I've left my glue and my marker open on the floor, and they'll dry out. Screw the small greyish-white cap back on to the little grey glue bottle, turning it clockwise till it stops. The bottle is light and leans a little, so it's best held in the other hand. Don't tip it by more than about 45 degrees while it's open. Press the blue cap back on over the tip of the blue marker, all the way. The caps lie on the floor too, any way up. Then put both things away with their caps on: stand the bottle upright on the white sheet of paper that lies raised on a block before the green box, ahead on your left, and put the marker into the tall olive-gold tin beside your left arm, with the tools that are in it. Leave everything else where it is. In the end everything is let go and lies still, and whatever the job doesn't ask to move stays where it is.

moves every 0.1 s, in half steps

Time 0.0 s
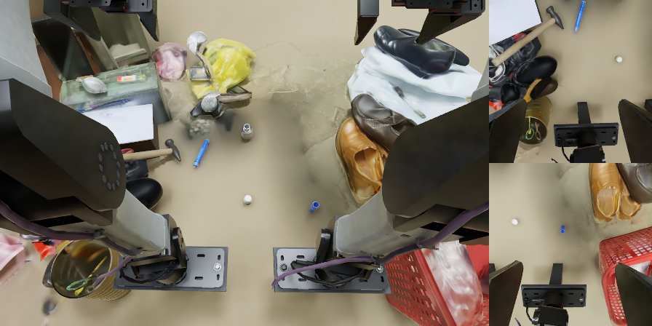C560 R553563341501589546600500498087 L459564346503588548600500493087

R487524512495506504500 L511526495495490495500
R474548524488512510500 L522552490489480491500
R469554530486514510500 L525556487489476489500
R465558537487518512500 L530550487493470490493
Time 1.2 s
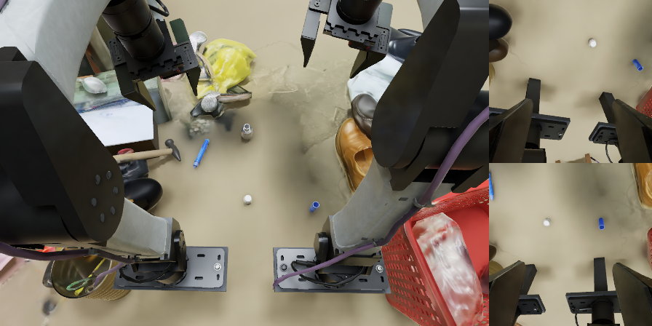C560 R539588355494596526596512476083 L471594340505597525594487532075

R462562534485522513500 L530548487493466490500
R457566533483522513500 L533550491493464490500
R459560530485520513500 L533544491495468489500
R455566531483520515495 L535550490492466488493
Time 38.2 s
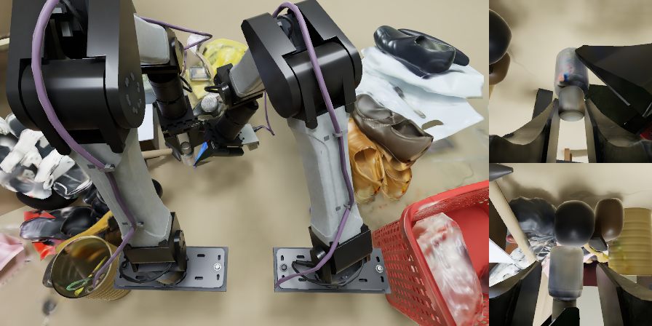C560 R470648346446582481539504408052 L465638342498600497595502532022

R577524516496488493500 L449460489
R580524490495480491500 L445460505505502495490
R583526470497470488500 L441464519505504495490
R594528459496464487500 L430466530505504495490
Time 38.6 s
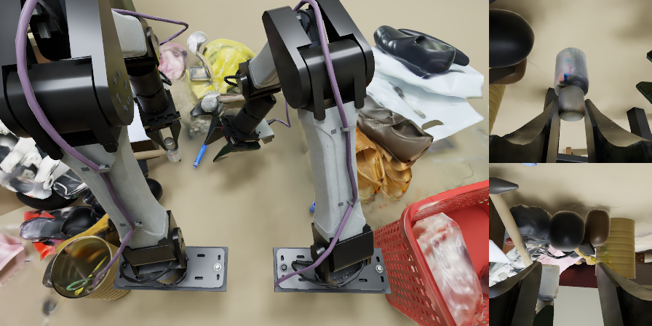C560 R480648348447582479546507412052 L456634345499600500594501534022

R606530458498462484500 L421476530503504495490
R614532455497460482500 L426490525496506495490
R613530450497458482500 L427496522494506493490
R613530443495456481500 L428494526494506493490
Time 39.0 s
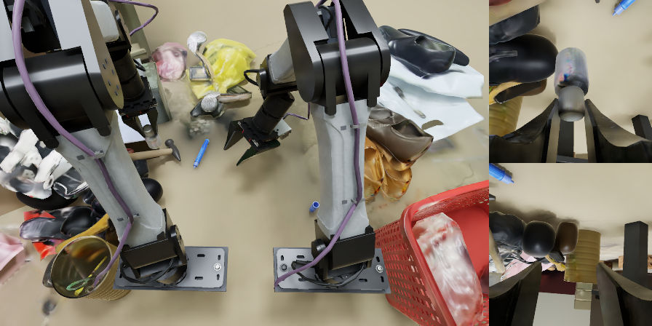C560 R492650346453585477558510419052 L444632351498600501594501534022

R614530439493456481500 L427492527496506493490
R615528435491456482500 L427490527496506493490
R615528430491456482500 L428490524495506491490
R617526428489454482500 L428492524495506491490
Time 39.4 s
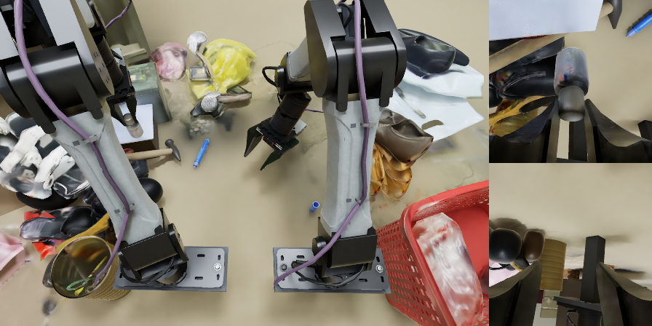C560 R506652343461588474572512432052 L432631359498600502594501534022

R616524426488454480500 L429494522495504491490
R617520430489454482500 L431496519493504491490
R617518428489454482500 L432496517493504490490
R615514428489454482500 L434496516493504490490
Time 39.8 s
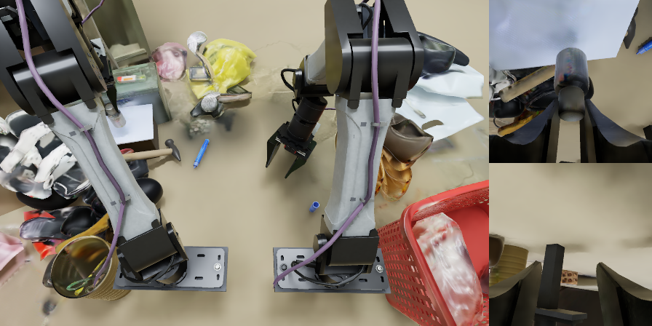C560 R523656337472591470585510449052 L417630367499600502594501533022

R615512430489454482500 L450506506493504490490
R610508434489454484500 L465514495493504490490
R602504442492458486500 L480518489493504490490
R588500450492464486500 L483516492493504490490
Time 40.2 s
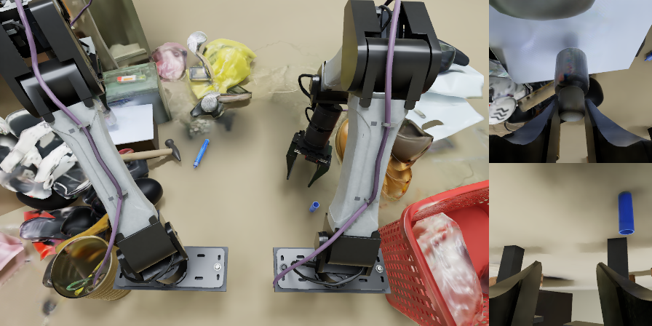C560 R536658331480592466593507464052 L411631370500600501595500532022

R570506460492468488500 L488520493495502491490
R556512470494472487500 L493522490498500492490
R547516474495476489500 L498524484498500492490
R543518475495480489500 L498524486498500492490
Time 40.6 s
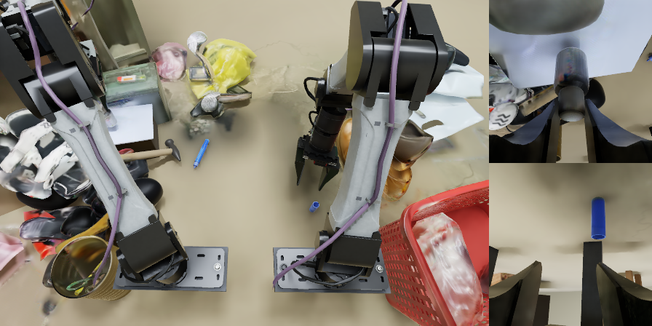C560 R541660329486593466597506475052 L411633369501600499595499532022

R540520474493484490500 L495522491500500494490
R538520473490486488500 L493522496
R535520469490486488500 L492526494
R533522468489488489500 L492526494
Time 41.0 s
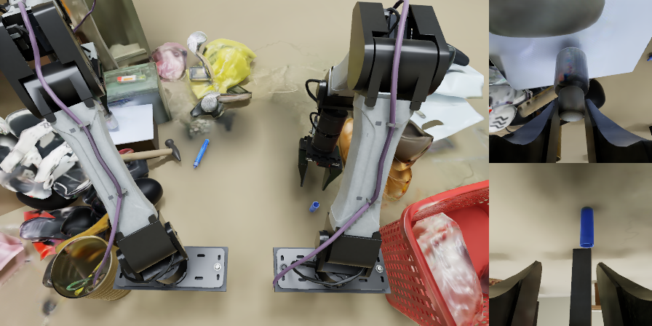C560 R544662329489594468598505481052 L411634369501600498595499532022

R532522466487488489500 L493526496
R529518469487492491500 L491522496
R525512470487494491500 L491520496
R523508471487496491500 L492520494
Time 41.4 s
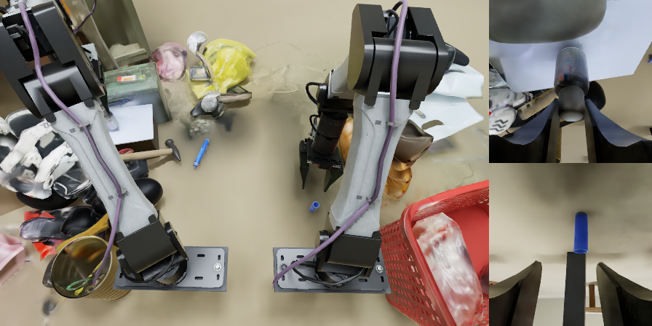C560 R545664329490594468599505484052 L411635369501600499595499532022

R520506469487496491500 L492518494
R520506469487496491500 L494518493
R520506467485498490500 L494518493
R517504472487498491500 L494516493
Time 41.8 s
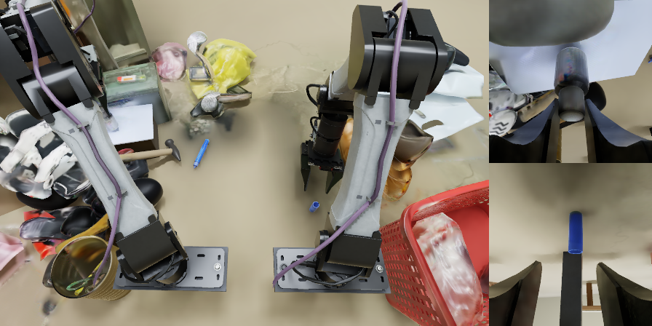C560 R546664327492594467599503485052 L410636369502600499595498532022

R511502478490498494500 L497512497
R504496486493500498500 L500506500
R501494489
R500494492
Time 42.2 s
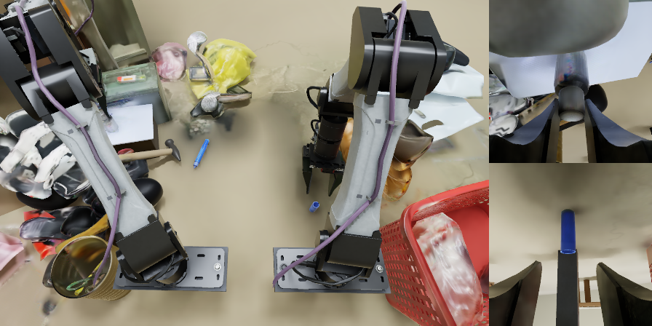C560 R548665326495593464599500485052 L410637368503600499595497532022

R498496492
R496496495
R497498497
hold
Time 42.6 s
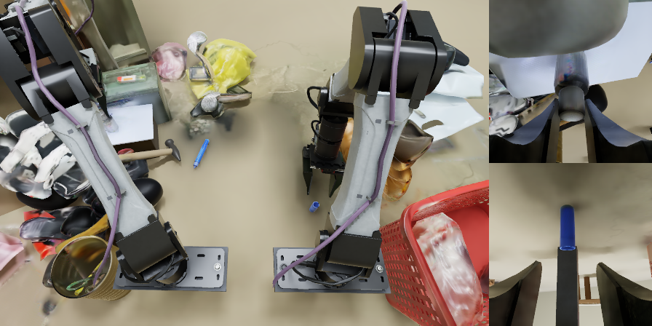C560 R548664325495593462599500485052 L410637368504600499595497532022

hold
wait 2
R496524493501500502494
R494548485501500502494
R495568481
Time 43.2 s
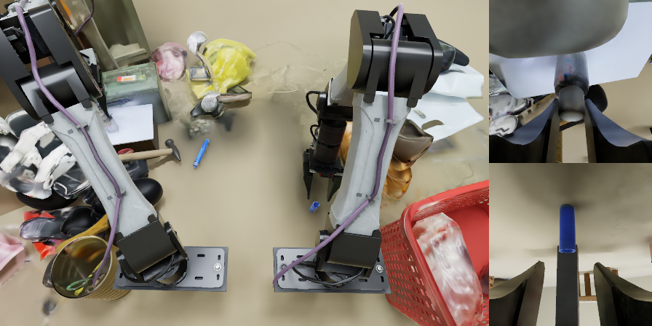C560 R547667321494591458599500485046 L410638368504600499595497532022

R494580487505500503500
R497570505511500503500
R500560515515500502500
R502540520517500501500
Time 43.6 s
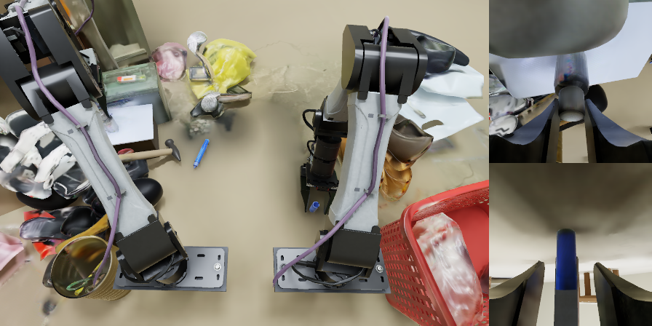C560 R547676317494590456599500486046 L410638368504600499595497532022

R500530521515500502500
R500520521513500501460 L500498500500500500520
R499516519511500501460 L500498500500500500520
R499512519511500501471 L500498500500500500516
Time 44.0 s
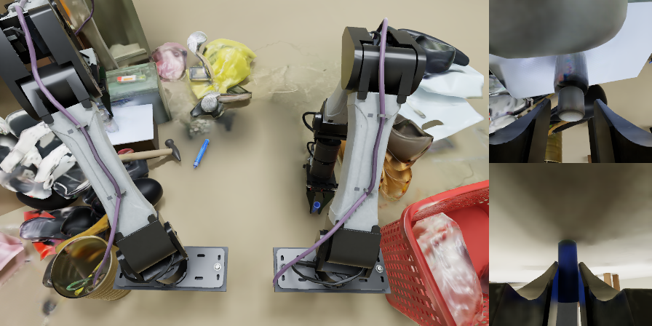C560 R547678317494590458599500486017 L410638368504600500595497532041

R499512519511500501484
R499510517511500501484
R499510517509500502484
R499510517509500502490
R497486519522508496490 L500468500
